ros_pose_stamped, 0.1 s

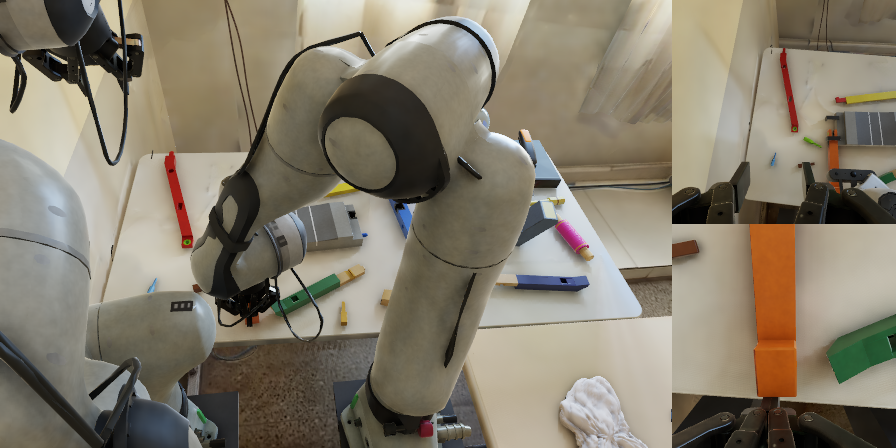R 214 54 41, -14 2 -99, 5 -100 -3, 0. L 312 223 530, 42 4 -90, 9 -100 0, 48. Camera -317 -1 922, 66 -13 -74, -12 -99 7
right_pose: {position: {x: 0.2136, y: 0.0540, z: 0.0411}, orientation: {x: -0.997, y: -0.027, z: 0.070, w: 0.011}}
right_gripper: {position: 0.0005}
left_pose: {position: {x: 0.3122, y: 0.2228, z: 0.5304}, orientation: {x: -0.975, y: -0.044, z: -0.218, w: 0.010}}
left_gripper: {position: 0.0476}

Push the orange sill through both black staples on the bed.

right_pose: {position: {x: 0.2305, y: 0.0509, z: 0.0338}, orientation: {x: -0.996, y: -0.035, z: 0.077, w: -0.002}}
right_gripper: {position: 0.0000}
left_pose: {position: {x: 0.3122, y: 0.2227, z: 0.5305}, orientation: {x: -0.975, y: -0.044, z: -0.218, w: 0.010}}
left_gripper: {position: 0.0477}
